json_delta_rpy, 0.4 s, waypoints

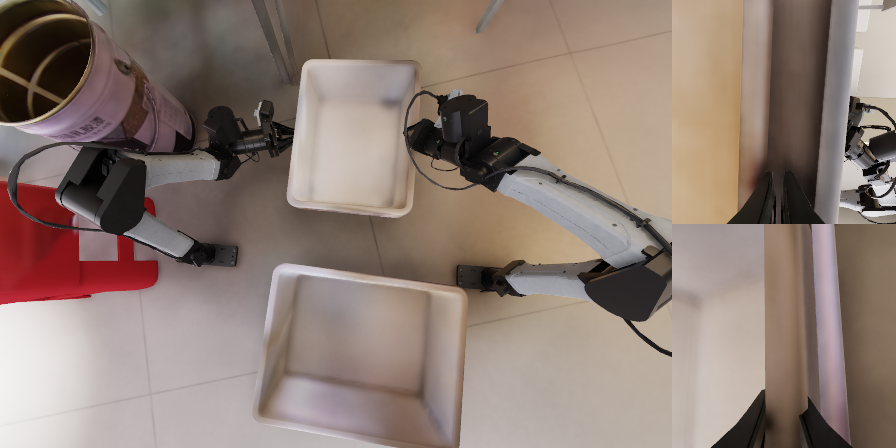R 370 -147 166, 59 43 -68, -2 -84 -55, 16. L 363 160 136, 31 -94 -17, 6 -15 99, 7. Camera 55 -1 715, 11 5 -99, 8 -100 -4

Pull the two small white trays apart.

{"right": {"position": {"x": 0.5, "y": -2.1, "z": -0.1}, "rotation": {"roll": -0.6, "pitch": 0.4, "yaw": -0.3}, "grip": 0.00}, "left": {"position": {"x": 0.3, "y": -0.7, "z": 2.8}, "rotation": {"roll": -1.2, "pitch": -0.1, "yaw": 0.1}, "grip": 0.47}}
